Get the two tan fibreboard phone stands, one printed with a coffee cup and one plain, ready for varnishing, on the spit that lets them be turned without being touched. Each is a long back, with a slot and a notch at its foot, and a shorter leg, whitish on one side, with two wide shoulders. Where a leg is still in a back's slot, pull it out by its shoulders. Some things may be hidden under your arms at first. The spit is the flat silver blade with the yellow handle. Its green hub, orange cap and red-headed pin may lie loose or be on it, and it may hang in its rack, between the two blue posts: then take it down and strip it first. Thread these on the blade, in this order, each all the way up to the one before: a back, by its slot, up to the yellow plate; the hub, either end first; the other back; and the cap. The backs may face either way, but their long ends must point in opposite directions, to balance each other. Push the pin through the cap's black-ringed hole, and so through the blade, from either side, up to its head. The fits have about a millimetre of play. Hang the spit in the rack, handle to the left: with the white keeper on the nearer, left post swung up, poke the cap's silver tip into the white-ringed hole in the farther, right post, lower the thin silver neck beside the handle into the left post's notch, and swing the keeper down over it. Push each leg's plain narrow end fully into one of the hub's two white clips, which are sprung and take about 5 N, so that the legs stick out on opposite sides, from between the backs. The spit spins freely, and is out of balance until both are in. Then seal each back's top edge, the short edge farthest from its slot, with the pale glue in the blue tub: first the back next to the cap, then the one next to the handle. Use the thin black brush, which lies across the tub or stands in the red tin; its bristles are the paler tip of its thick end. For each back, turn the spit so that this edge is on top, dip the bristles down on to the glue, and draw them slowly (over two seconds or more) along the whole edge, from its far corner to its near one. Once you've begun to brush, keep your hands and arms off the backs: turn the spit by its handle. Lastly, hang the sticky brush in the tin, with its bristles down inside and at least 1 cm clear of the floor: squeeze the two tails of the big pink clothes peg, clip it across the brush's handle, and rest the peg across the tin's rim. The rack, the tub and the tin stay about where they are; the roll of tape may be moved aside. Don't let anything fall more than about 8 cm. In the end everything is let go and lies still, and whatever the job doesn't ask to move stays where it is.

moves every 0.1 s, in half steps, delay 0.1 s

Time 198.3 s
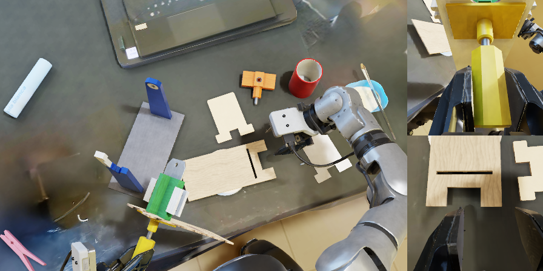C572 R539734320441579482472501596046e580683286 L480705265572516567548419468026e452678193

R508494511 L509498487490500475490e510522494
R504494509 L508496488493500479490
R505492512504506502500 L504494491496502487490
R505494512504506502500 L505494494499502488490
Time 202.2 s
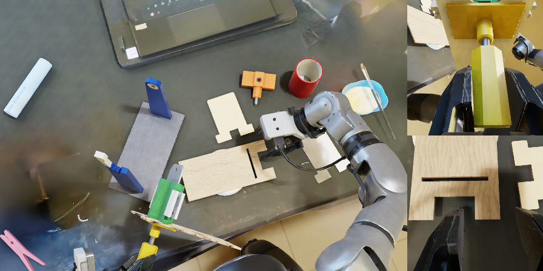C572 R534740320439578483474501597046e577686287 L481705263574510567537411473026e453681192

R499508497
R497504496
R497504496501498498460
R497504496501498498460
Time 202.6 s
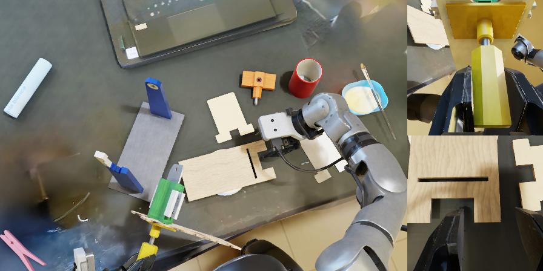C572 R533740321439578484474500597032e576686287 L481705263574510567537411473026e453681192

R501504498499498497468
R502506496499498497478
R504506497499500497478
R502506496501500498478
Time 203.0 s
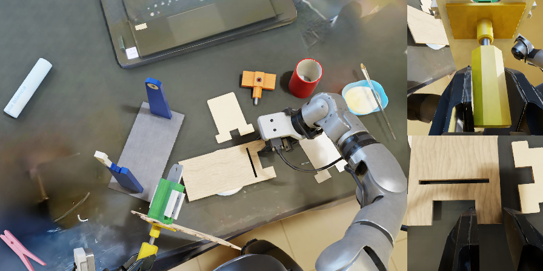C572 R533740321439578484474500597023e577686287 L481705263574510567537411473026e453681192

R502482496
R502460496
R498442495
R491434496
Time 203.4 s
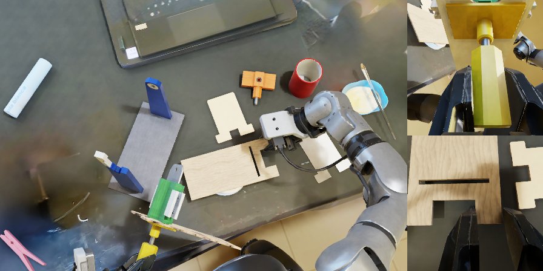C572 R535736321441579485475499597023e579684287 L481705263574510567537411473026e453681192

R492458494
R493480496
R495496497
hold
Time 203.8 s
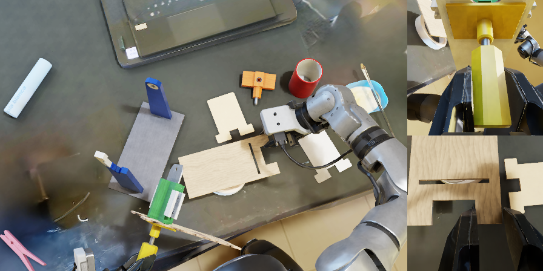C572 R534730320440579485474499597023e581680287 L481705263574510567537411473026e453681192

hold
R496498498495502502490 L501502498501502498490
R495498497489504504490 L502502496
R490494497479508505490 L506504492497508496490
R486490497473514509490 L509508491496510496490
